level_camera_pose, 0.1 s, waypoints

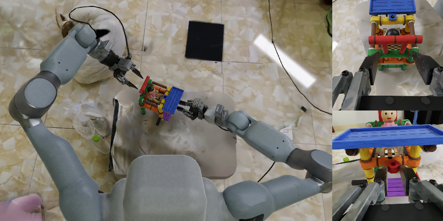R 43 1146 465, -88 27 39, 40 0 92, 20. L -115 1049 527, 65 70 -28, -39 0 -92, 53. Camera 1285, 0 94 35, 100 0 0
R511786366412527539540500592020 L471762382565570472461500408053

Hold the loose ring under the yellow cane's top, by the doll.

R509785366412526539540500592010 L471762382565571472461500408053
